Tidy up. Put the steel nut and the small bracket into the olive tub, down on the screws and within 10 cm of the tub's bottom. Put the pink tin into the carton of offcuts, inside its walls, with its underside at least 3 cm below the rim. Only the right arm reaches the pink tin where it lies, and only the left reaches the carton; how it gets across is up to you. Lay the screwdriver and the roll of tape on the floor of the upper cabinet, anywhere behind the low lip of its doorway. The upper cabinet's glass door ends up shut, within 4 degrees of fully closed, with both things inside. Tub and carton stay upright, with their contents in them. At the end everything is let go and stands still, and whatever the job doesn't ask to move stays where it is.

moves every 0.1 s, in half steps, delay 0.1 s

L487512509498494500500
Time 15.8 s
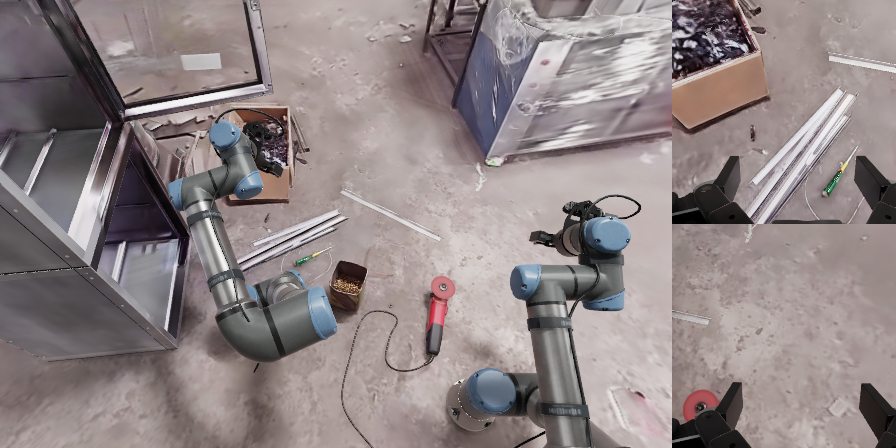C555 R652738392518587545593499464087 L444740468518589543593499462087

L451542528494478499500
L400586552489456496500
L354628564485436495500
L326658559482422493500
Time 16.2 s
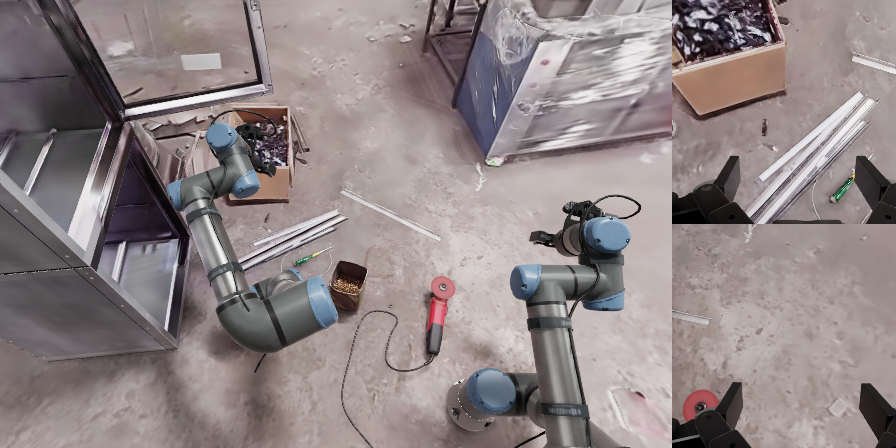C555 R652738392518587545593499464087 L430753475510591541599496484087

L316672539481414496500
L323672513483414495500
L347656490487422496500
L382626479491438496500
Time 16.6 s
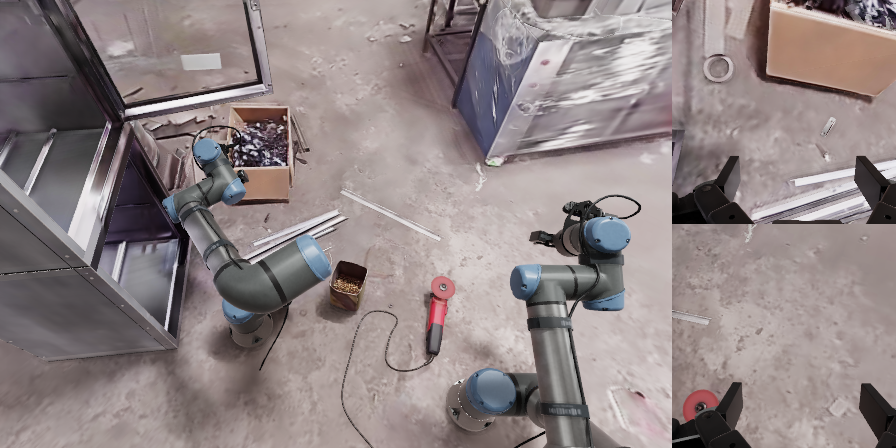C555 R652738392518587545593499464087 L398783480493595532593495536087

L427580480494460499500
L467536490496482499500
L491510498
hold
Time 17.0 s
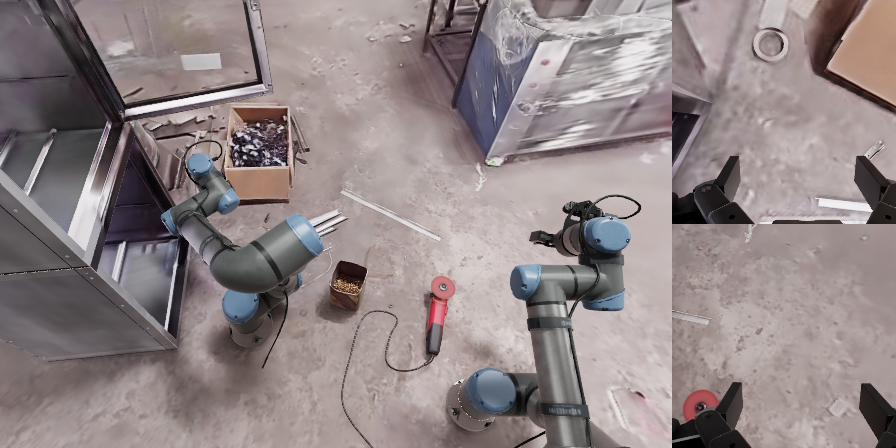C555 R652738392518587545593499464087 L389793477489595527585495552087

hold
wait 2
L493504505500498502500
L476516521499490504500
L450532545500478508500
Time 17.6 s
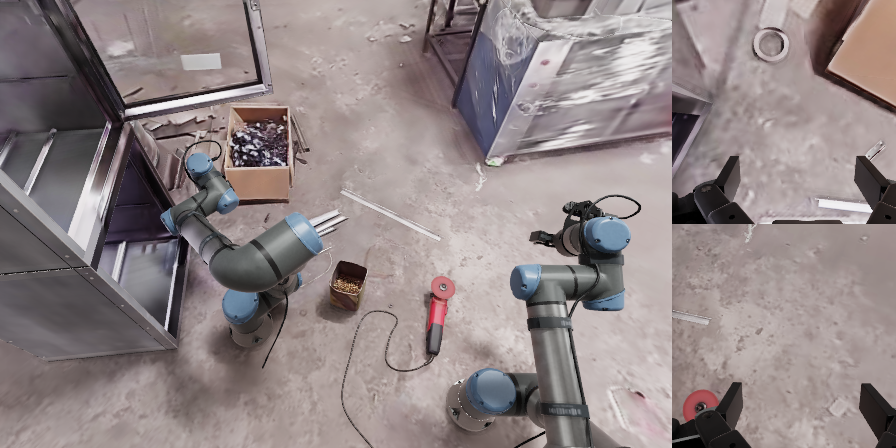C555 R652738392518587545593499464087 L387794478487595527584496554087

L430552567500466512500
L419568583504456518500
L419584594504452522500
L425596596509450523500
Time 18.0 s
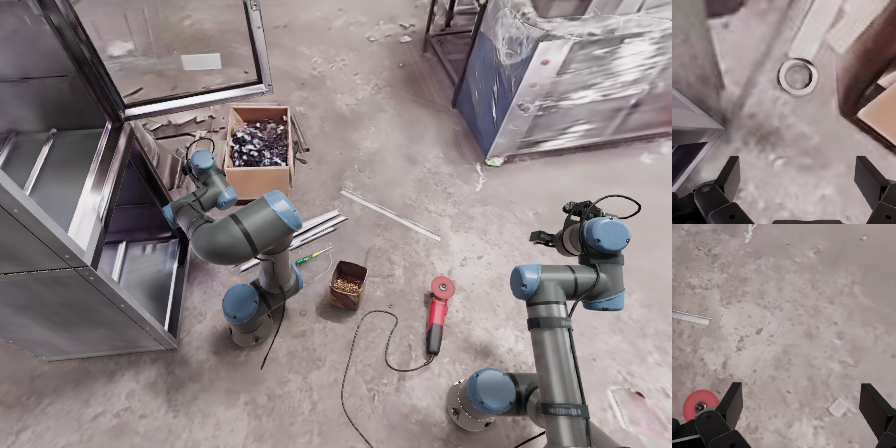C555 R652738392518587545593499464087 L374805492472593523569503573087

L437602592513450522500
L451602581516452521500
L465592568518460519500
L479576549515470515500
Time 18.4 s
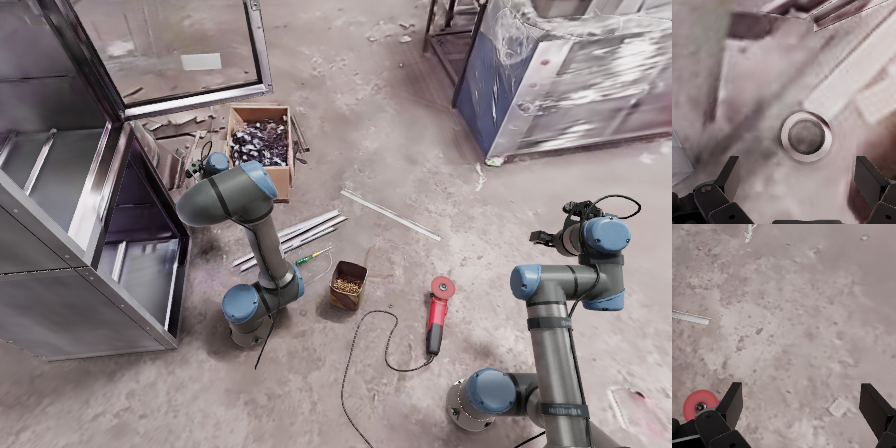C555 R652738392518587545593499464087 L364822507453586520544503590087

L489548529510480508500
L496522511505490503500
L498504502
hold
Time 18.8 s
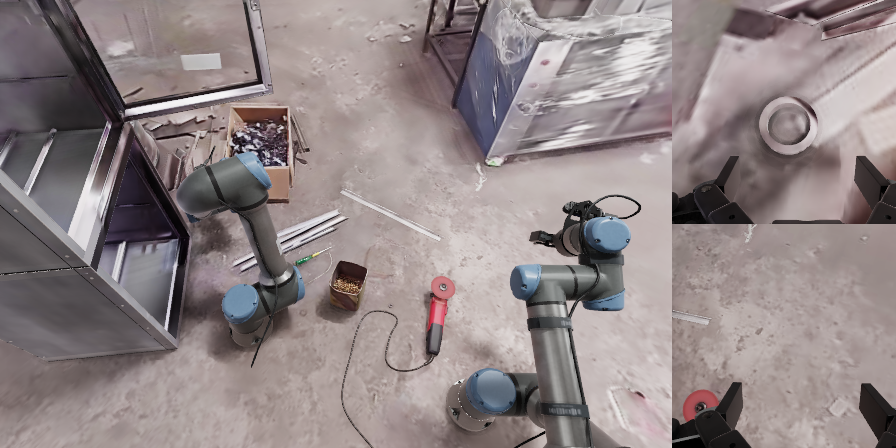C555 R652738392518587545593499464087 L362828511448583520536500593087

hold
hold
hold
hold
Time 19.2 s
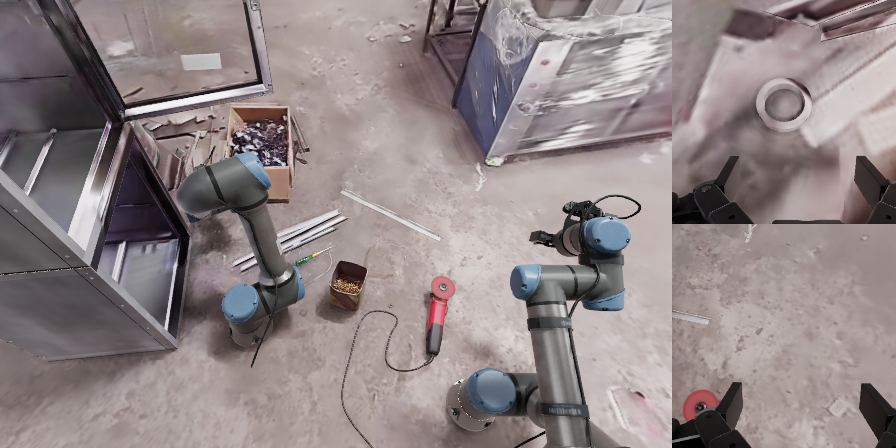C555 R652738392518587545593499464087 L362828511448583520536500593087

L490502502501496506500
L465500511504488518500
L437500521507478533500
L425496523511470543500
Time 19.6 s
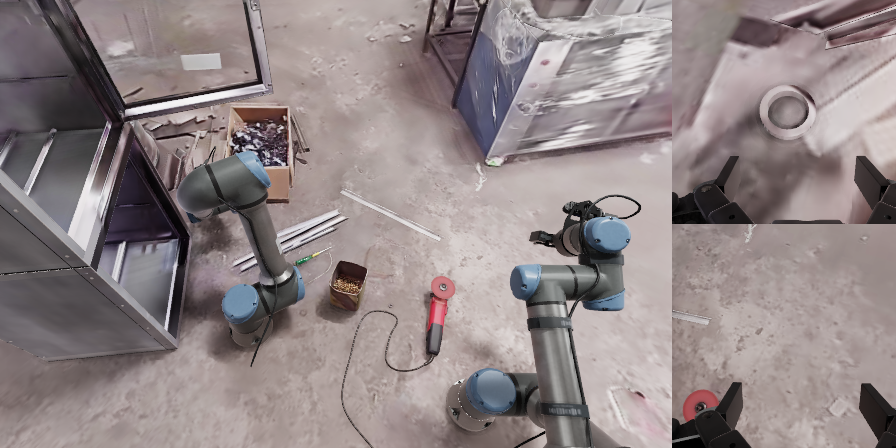C555 R652738392518587545593499464087 L357828512439577518530501595087

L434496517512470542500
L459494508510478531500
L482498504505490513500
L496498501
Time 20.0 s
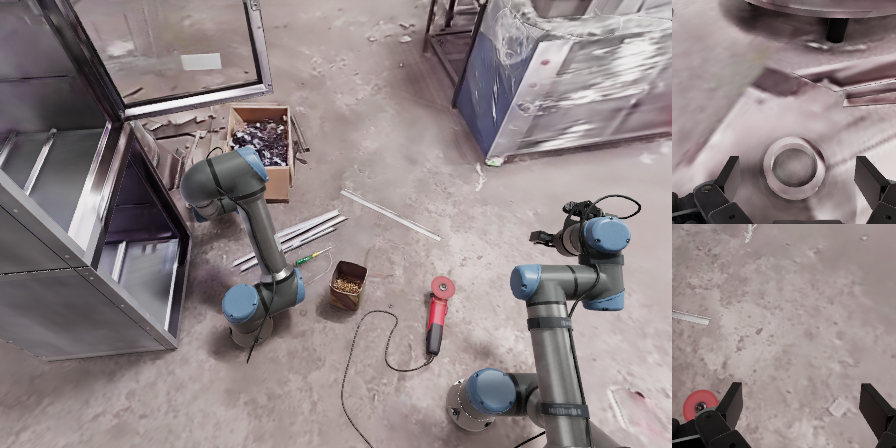C555 R652738392518587545593499464087 L348828514423562512515500599087

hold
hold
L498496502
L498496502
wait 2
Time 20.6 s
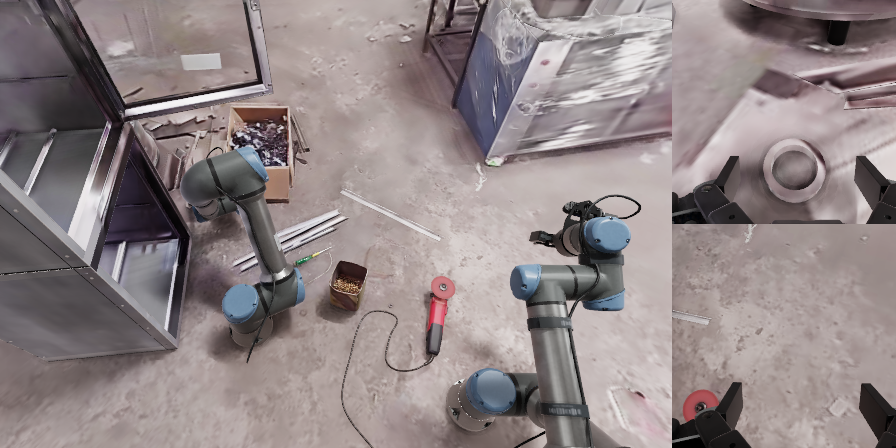C555 R652738392518587545593499464087 L348828514423563512515500599087

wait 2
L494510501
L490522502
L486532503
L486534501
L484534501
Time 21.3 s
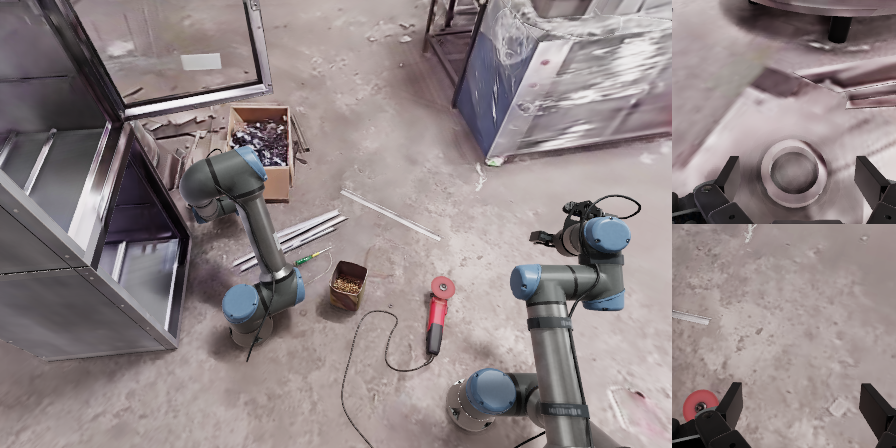C555 R652738392518587545593499464087 L346831515423562512515500599087

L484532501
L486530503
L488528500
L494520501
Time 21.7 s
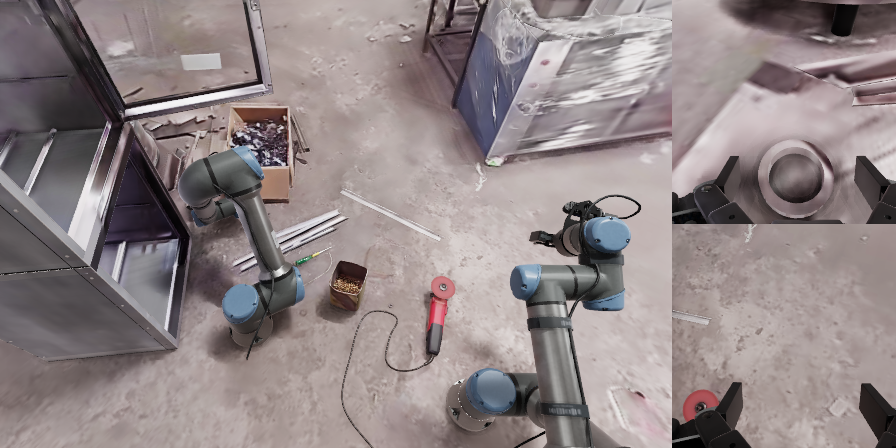C555 R652738392518587545593499464087 L343836515423562512515500599087

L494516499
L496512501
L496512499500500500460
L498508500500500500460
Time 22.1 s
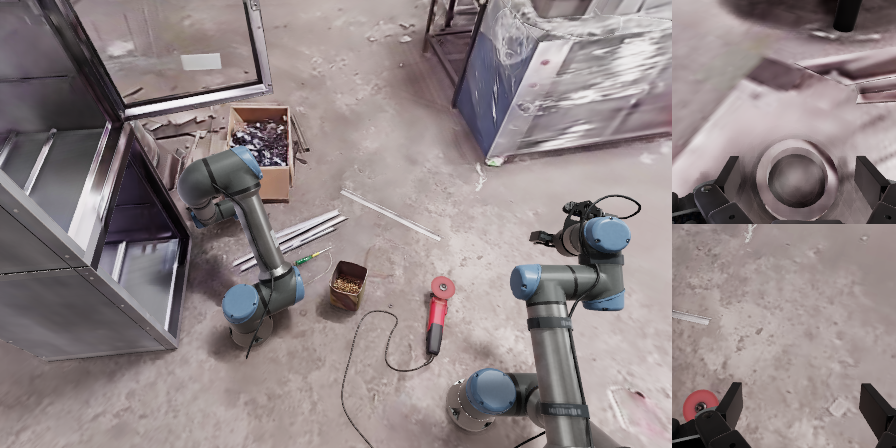C555 R652738392518587545593499464087 L342838515423562512515500599087

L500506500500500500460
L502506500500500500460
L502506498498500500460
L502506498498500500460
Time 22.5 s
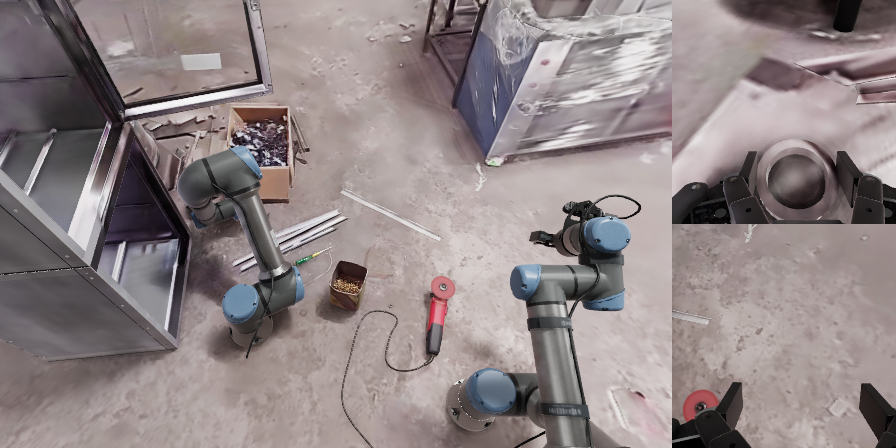C555 R652738392518587545593499464087 L342838515423562512515499599063

L502494498498500500460
L502480500
L502470500
L500462500
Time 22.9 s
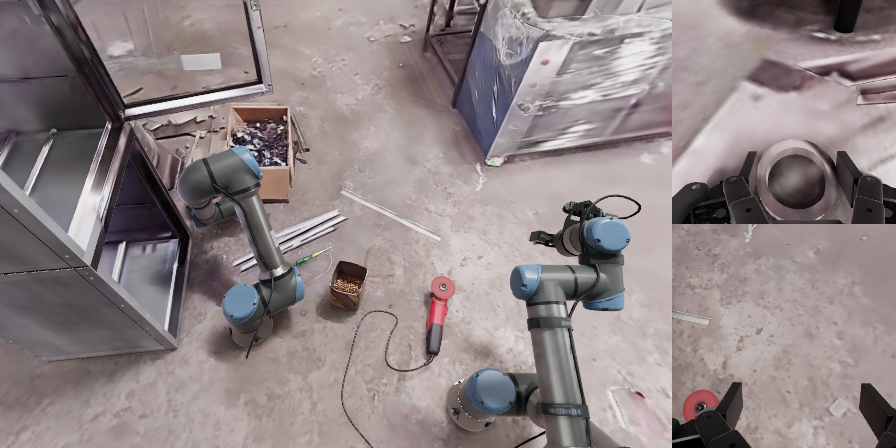C555 R652738392518587545593499464087 L342835515423562512515500599063

L500464500
L500466500
L500480500
L500490500
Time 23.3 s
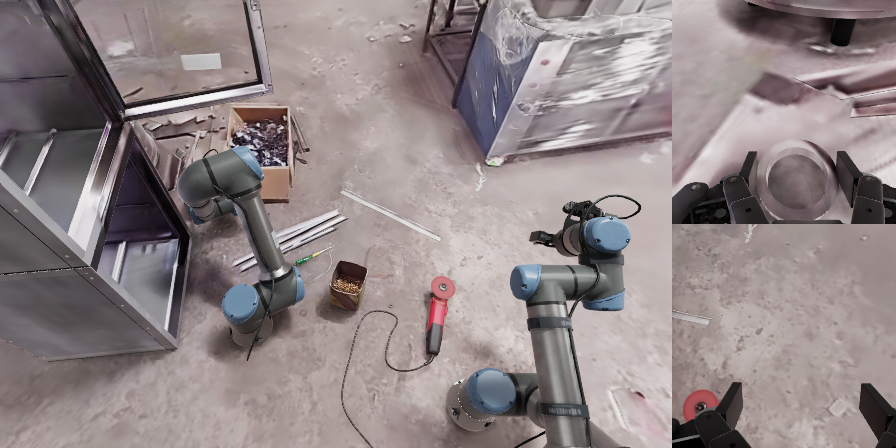C555 R652738392518587545593499464087 L342830515423562512515500599063

hold
hold
L504486499
L517454503503504504490
L534404508504510509490
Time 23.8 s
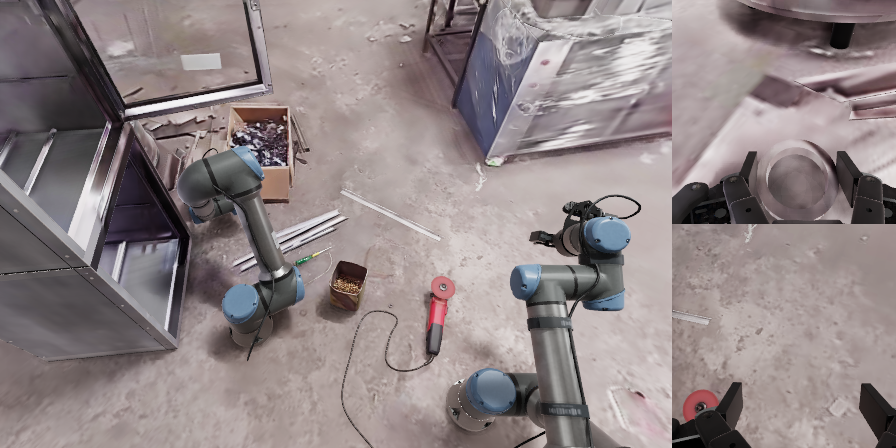C555 R652738392518587545593499464087 L343828515422562512516500599063

L556354507507514517490
L575312499509516523490
L593282484511518524490
L607262464513520526490
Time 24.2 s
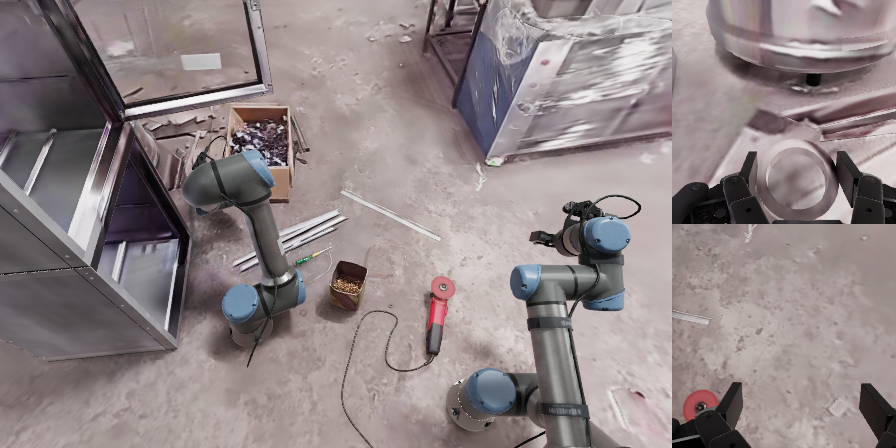C555 R652738392518587545593499464087 L355798515417551523525498597063

L619252440516522527490
L626254414516520529490
L624264386518520529490
L617282362520516527490
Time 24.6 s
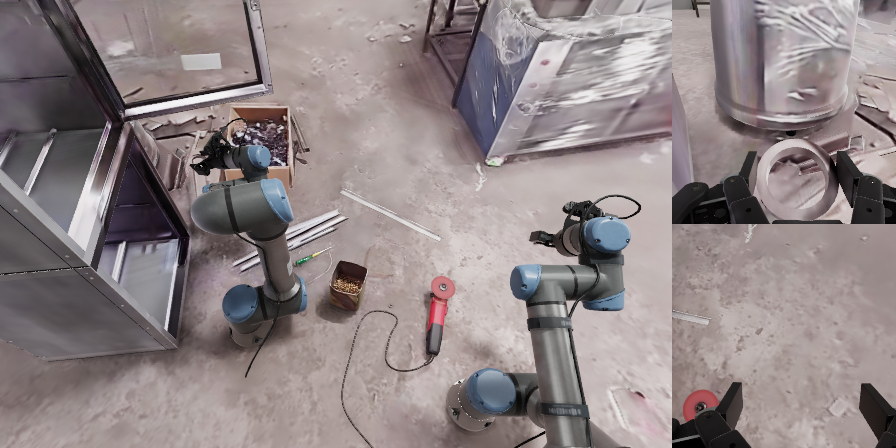C555 R652738392518587545593499464087 L377754502413533538538494592063

L608304344521516524490
L592332335520512520490
L575362332518512519490
L558392340517510515490
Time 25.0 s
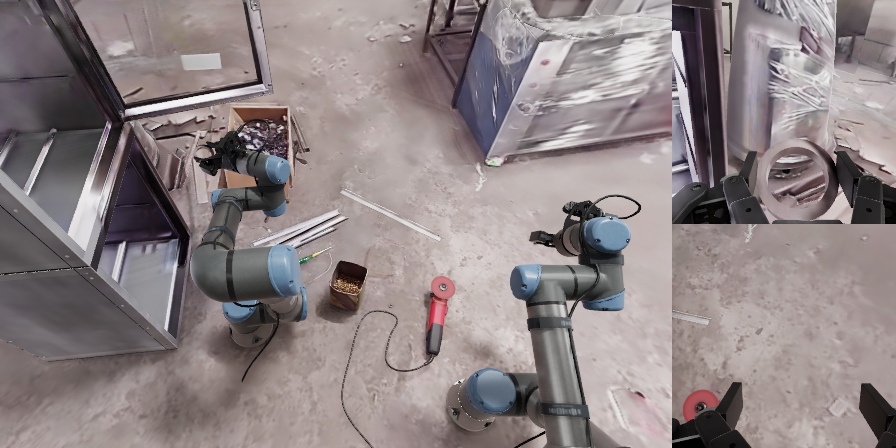C555 R652738392518587545593499464087 L395719469414514549548488587063

L543418355514508511490
L529440378514506507490
L518462407509504506490
L509480443505502503490
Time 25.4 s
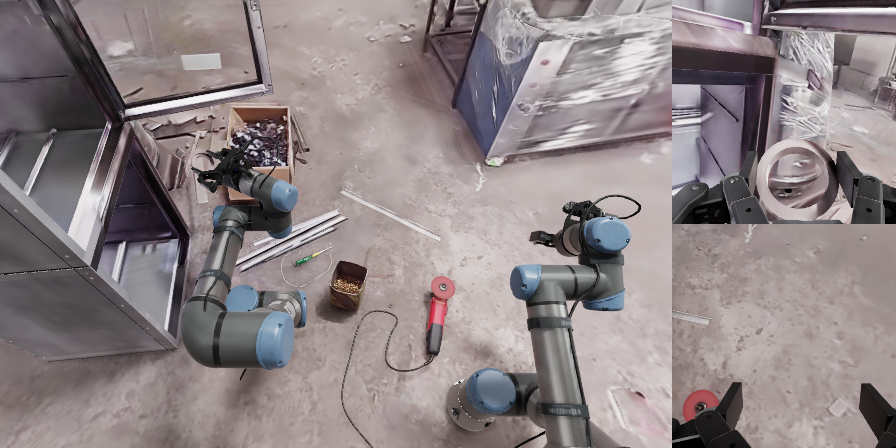C555 R652738392518587545593499464087 L400709448415505553552484584063

L503492475
L501498494
hold
hold
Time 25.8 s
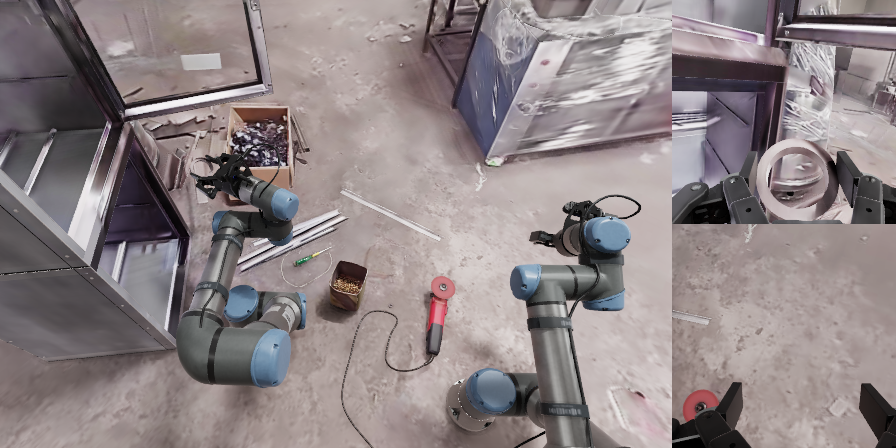C555 R652738392518587545593499464087 L400708447415505553552484584063

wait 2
L496494503
L484482513496498501490
L464464525490494502490
L443446534486490501490
L423436536481486498490
L406426531478484494490
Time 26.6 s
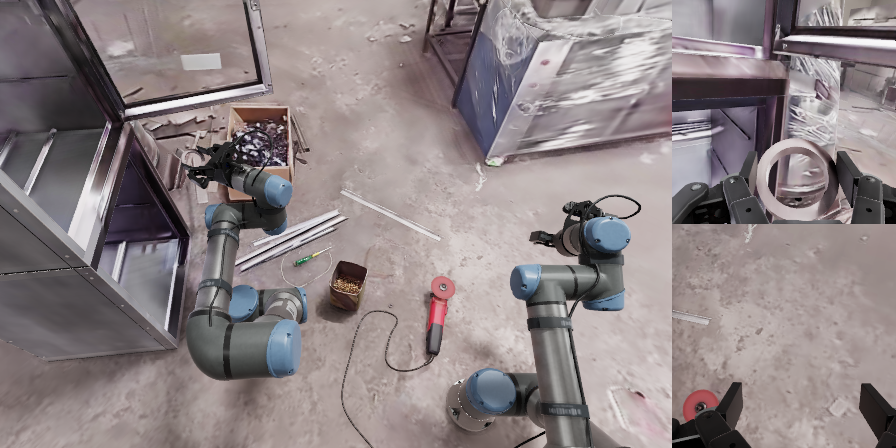C555 R652738392518587545593499464087 L392700451413509548547491588063

L392422519476482493490
L382420503475482489490
L381424485477482486490
L385426466478482482490
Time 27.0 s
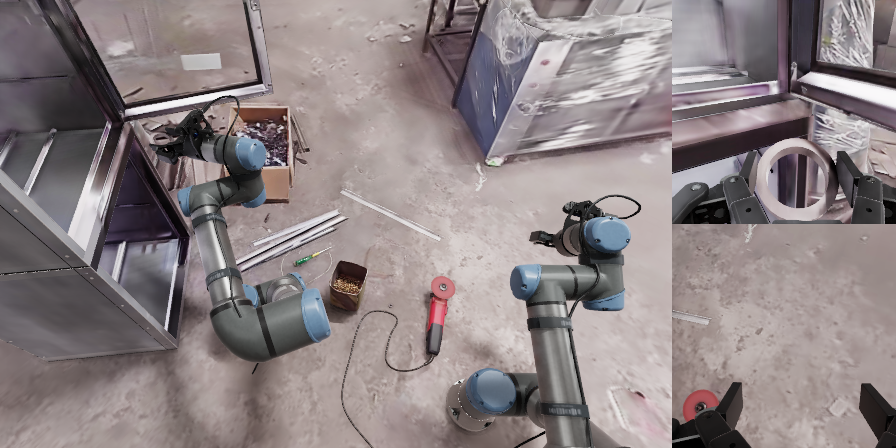C555 R652738392518587545593499464087 L372685453409521536537502593063

L397434453482482481490
L413440444484482481490
L429452443488484482490
L448460445493486485490
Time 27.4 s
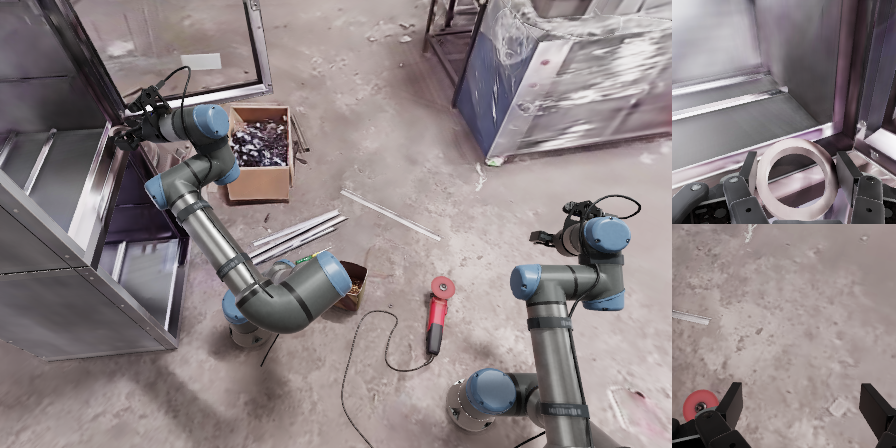C555 R652738392518587545593499464087 L356674443409535523527508596063

L462472454496490489490
L480484471496494493490
L489494488
hold
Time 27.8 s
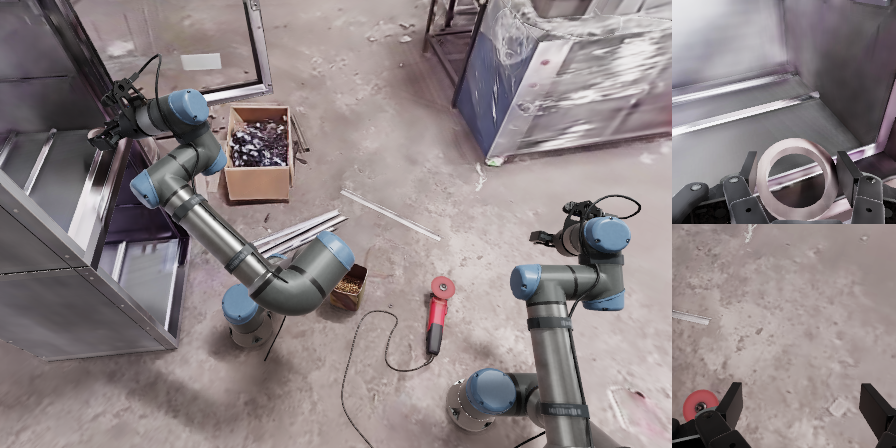C555 R652738392518587545593499464087 L351670437410540518523508597063

hold
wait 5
L486500501499500494490
L447500502495498483490
L400502498491496467490
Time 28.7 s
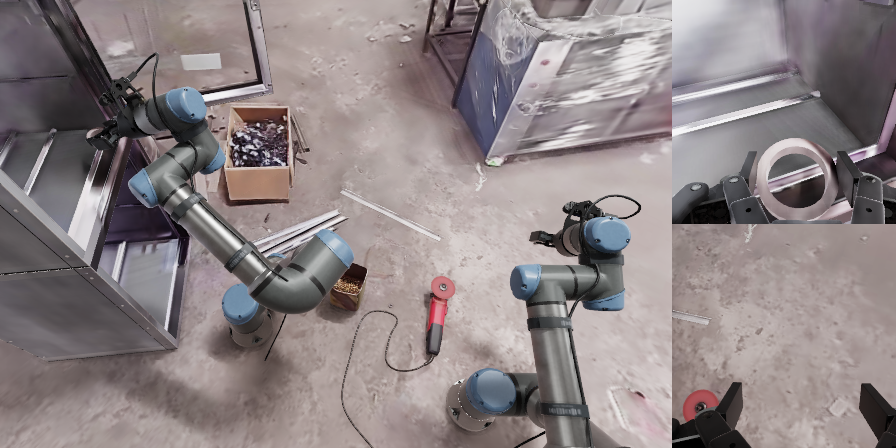C555 R652738392518587545593499464087 L348670437412544517523508597063

L364506482493496454490
L358510463500494449490
L376510451507494454490
L419508461508494470490
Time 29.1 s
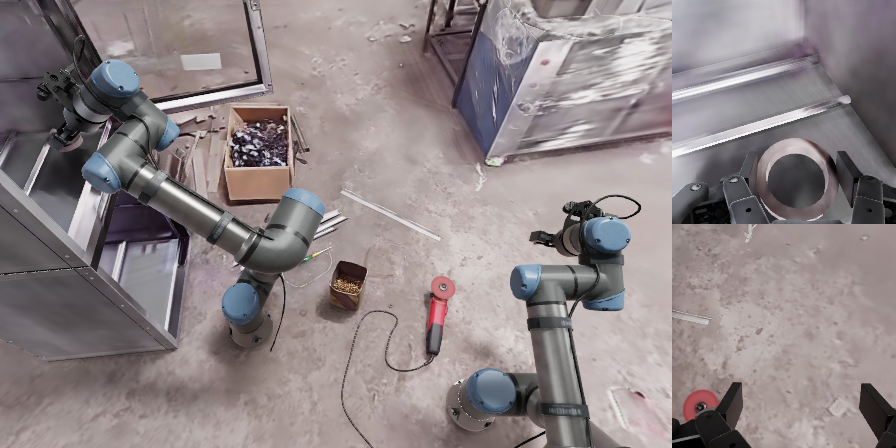C555 R652738392518587545593499464087 L324671432428568514522503598063

L463504479504498487490
L493502495
hold
hold
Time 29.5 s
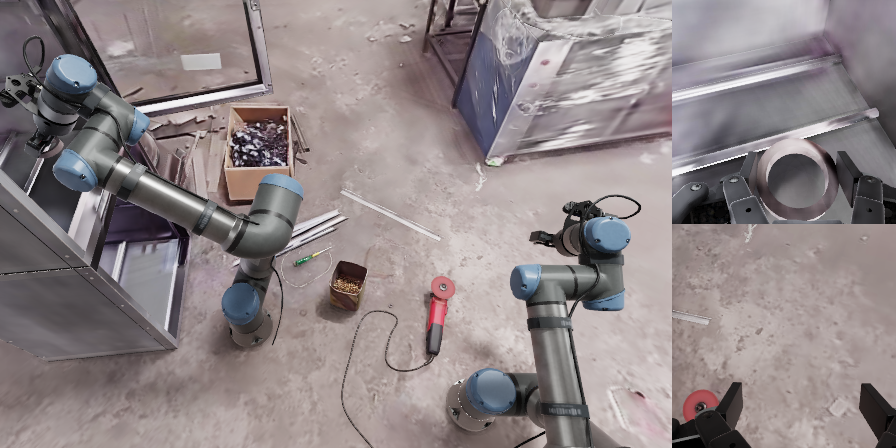C555 R652738392518587545593499464087 L319672430431571514521500598063

hold
L500512502
L502524502
L502534502
L504532501
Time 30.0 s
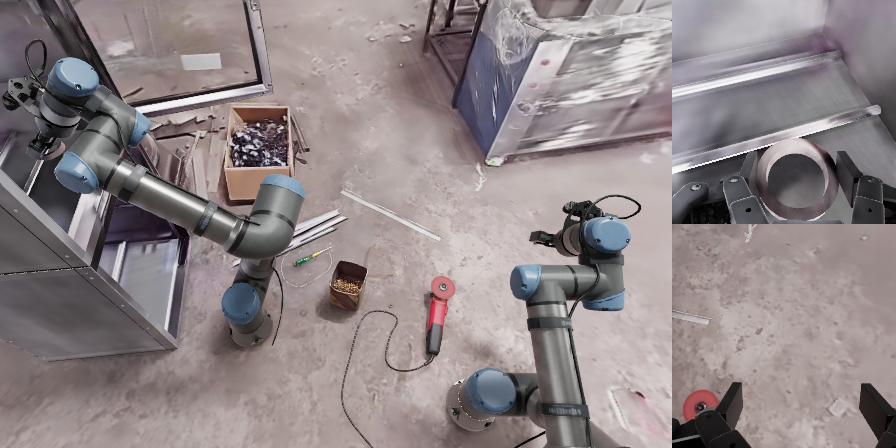C555 R652738392518587545593499464087 L319675430432571514521500598063

L504532501
L504532501
L504532501
L504528501
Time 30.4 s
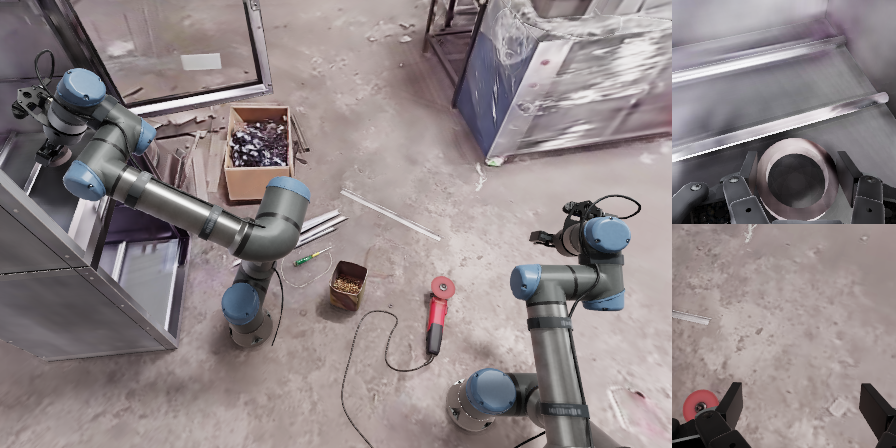C555 R652738392518587545593499464087 L320681430432571514521500598063

L504516501
L502504500
L500500500502500500525
L500500500500500500525
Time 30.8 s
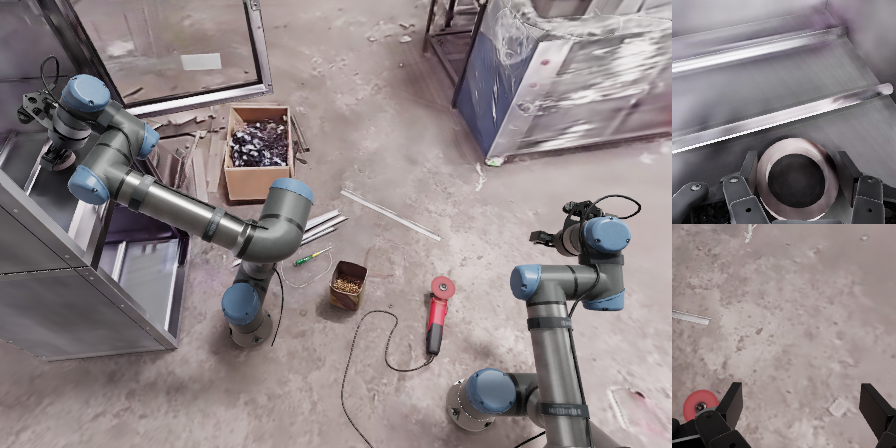C555 R652738392518587545593499464087 L320683430432571515521500598063

L500500500500500500525
L502500500500500500517
L500488500502500500505
L500476500
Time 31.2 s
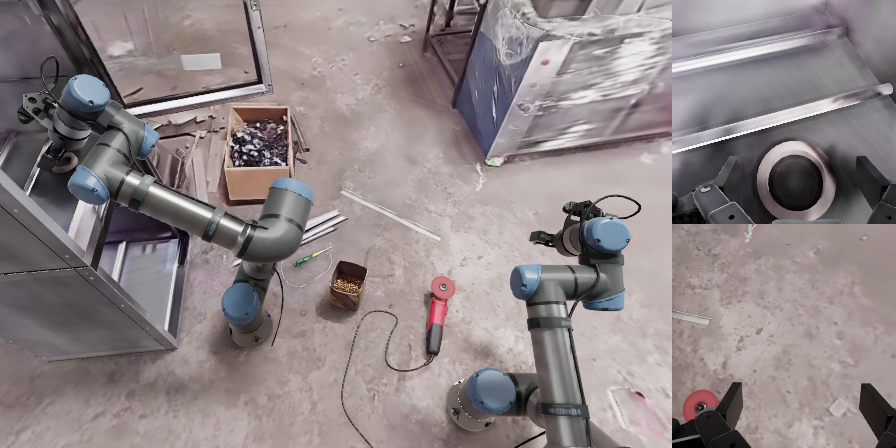C555 R652738392518587545593499464087 L320683430432572515521500598088

L500466500
L498468500
L498468500
L498466500
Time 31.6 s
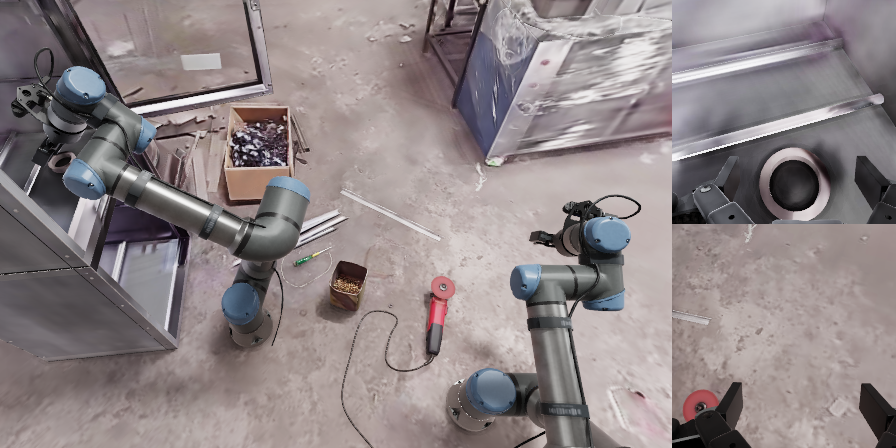C555 R652738392518587545593499464087 L320677430432571515521500598088

L500468500
L500472500
L500486500
L498496500
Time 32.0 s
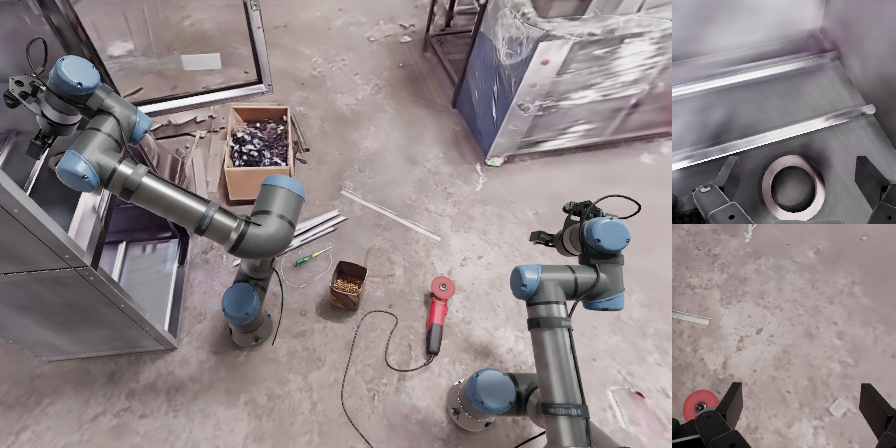C555 R652738392518587545593499464087 L321672430432571515521500598088

hold
hold
L509504506496502499500
L543512522490510500500
L590522541480524500500
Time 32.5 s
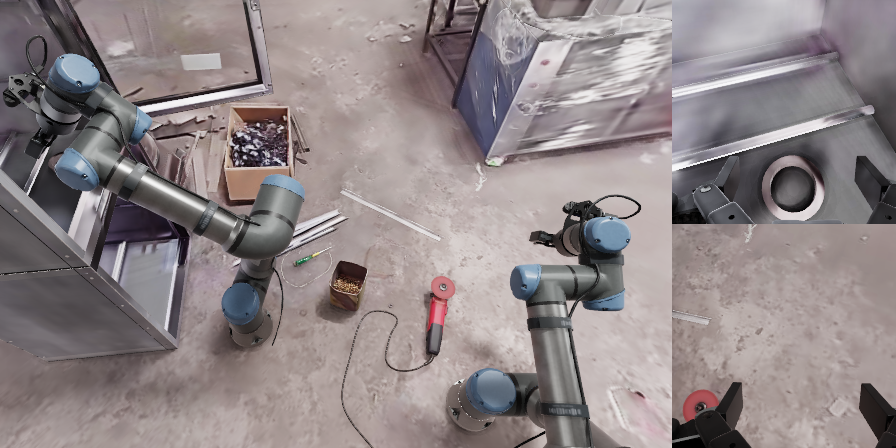C555 R652738392518587545593499464087 L325673433432572515525503597088

L636532550470538502500
L669540548460548506500
L688546534455554509500
L695548514451558512500
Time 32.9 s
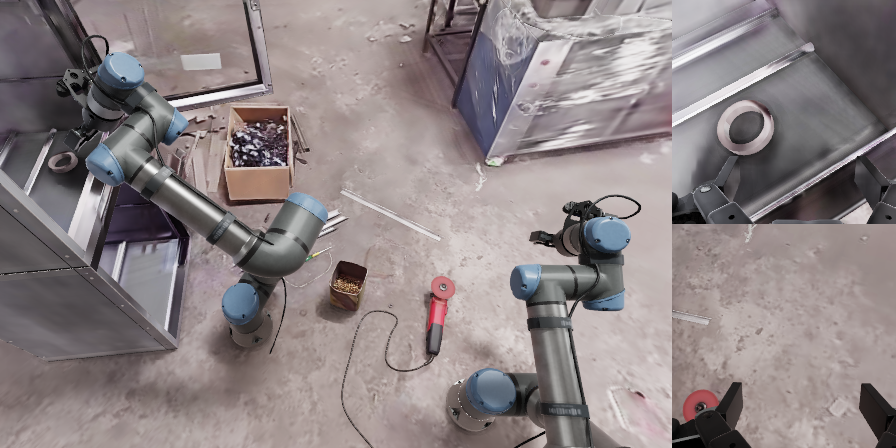C555 R652738392518587545593499464087 L350679440434574516547523585088

L686548494452560514500
L668548475454560517500
L641542462459556518500
L610536458465548519500
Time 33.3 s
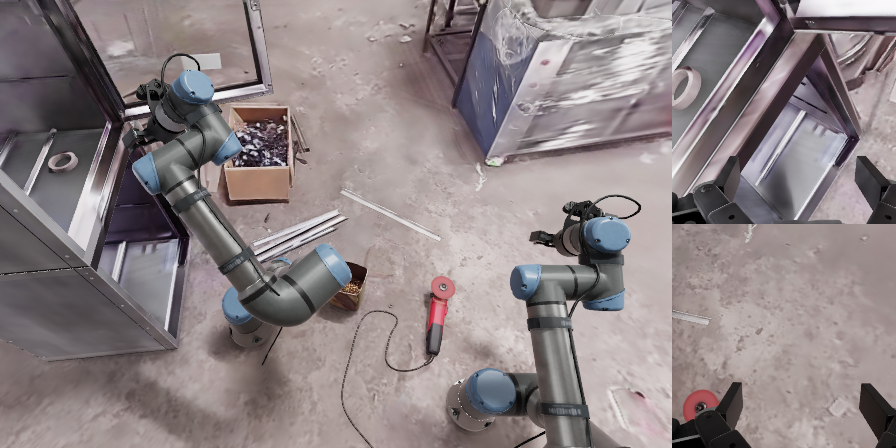C555 R652738392518587545593499464087 L381688437434572520570549552088

L578528462474536515500
L548518472484522511500
L520508486493510505500
L505502497
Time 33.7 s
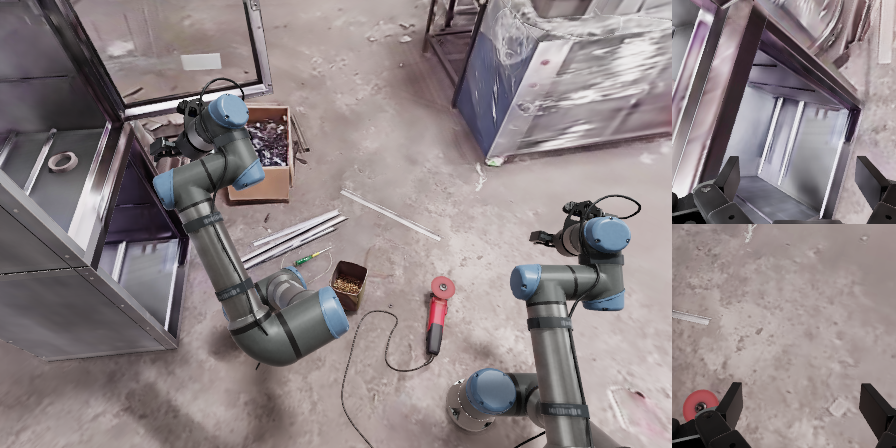C555 R652738392518587545593499464087 L392691432432570522573560533088

hold
hold
hold
hold
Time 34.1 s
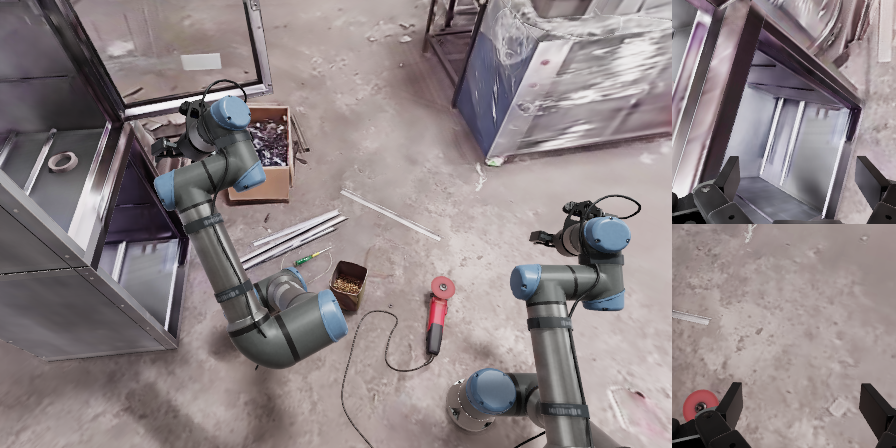C555 R652738392518587545593499464087 L392692432432570523573560533088

L502512512498504498500
L507550547493514493500
L523608597485530487500
L546672640477546478500
L580724657470560473500
L618770652467570470500
